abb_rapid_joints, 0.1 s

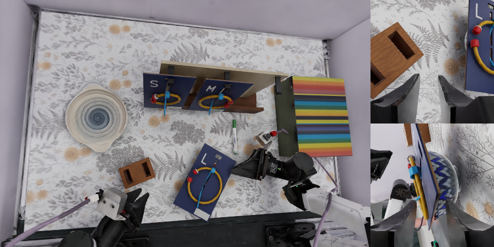R joints 15 106 23 56 -57 67, 245 -70 65, 24 94 -26, -6 -25 -97, 32. L joints 13 28 21 -30 43 -3, 195 228 130, 72 -54 -44, -34 -83 45, 21. Camera 315 218 702, 12 -19 -97, -1 -98 19
T_ROB_R: MoveAbsJ [15.4,106.3,22.7,55.9,-56.8,67.0], vmax, fine, tool0;
T_ROB_R: g_MoveTo 32.0;
T_ROB_L: MoveAbsJ [12.6,28.4,21.3,-30.0,43.4,-3.4], vmax, fine, tool0;
T_ROB_L: g_MoveTo 21.0;

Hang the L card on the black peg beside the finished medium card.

T_ROB_R: MoveAbsJ [17.1,108.8,23.8,57.7,-55.3,68.1], vmax, fine, tool0;
T_ROB_R: g_MoveTo 33.0;
T_ROB_L: g_MoveTo 21.9;
